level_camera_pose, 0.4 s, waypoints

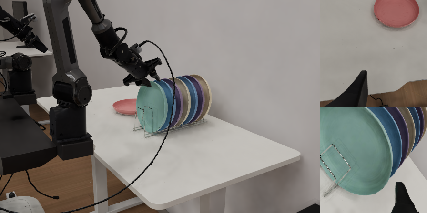R -25 268 1193, 50 56 65, 82 -55 -16, 30. L -486 188 1462, 66 68 33, 43 2 -90, 100. Camera 498, 0 29 96, 100 0 0
R494567548550556565582445484030 L378547615566568533543502410100

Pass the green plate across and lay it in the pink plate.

R493573554549552569577437493030
